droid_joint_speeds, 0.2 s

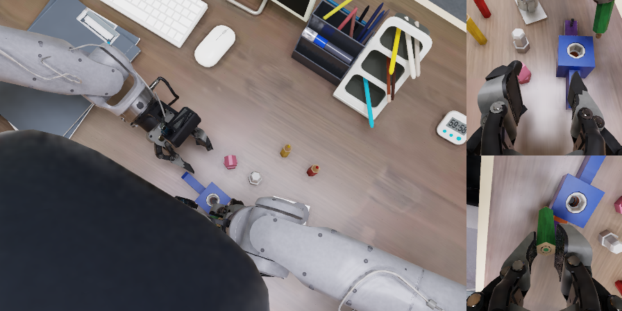R joints 0 -57 -27 -125 -28 -6 50, 195 -10 114, -10 35 -93, 96 27 0, 19. L joints 16 -35 27 -94 59 -28 29, 281 96 105, -9 -89 -46, -99 10 -1, 45. Camera 194 -44 967, 15 9 -98, 54 -84 0

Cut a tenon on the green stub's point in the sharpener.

[-0.18, 0.45, -0.08, -0.15, -0.23, 0.13, -0.37, 1.00, 0.00, -0.23, -0.15, 0.21, -0.29, -0.06, -0.13, 0.62]
